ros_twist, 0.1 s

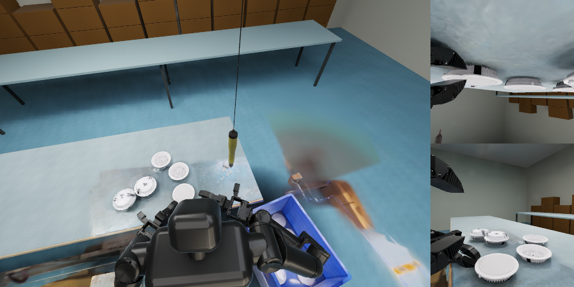R 293 12 195, 43 90 -7, -3 -6 -100, 71. L 328 172 28, 79 -55 -25, 21 -15 97, 17. Camera -119 -64 1130, 63 -2 -78, -7 -100 -3

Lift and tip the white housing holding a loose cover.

right_twist: {linear: {x: 0.000, y: 0.000, z: 0.000}, angular: {x: 0.00, y: 0.00, z: 0.00}}
right_gripper: {position: 0.070}
left_twist: {linear: {x: 0.009, y: -0.002, z: -0.002}, angular: {x: 0.00, y: 0.00, z: 0.00}}
left_gripper: {position: 0.000}
